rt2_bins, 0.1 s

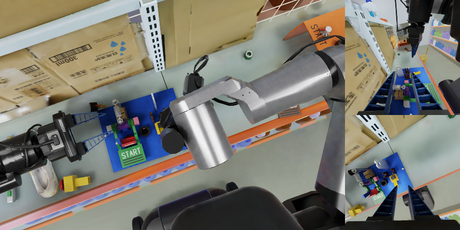R 306 -51 130, 22 1 -98, -43 -90 -11, 29. L 359 136 177, 7 -99 -12, -99 -5 -16, 41. Camera 205 11 846, 18 -6 -98, -33 -94 0

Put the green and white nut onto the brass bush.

0 129 128 127 130 130 124 184 128 128 128 128 128 128 151
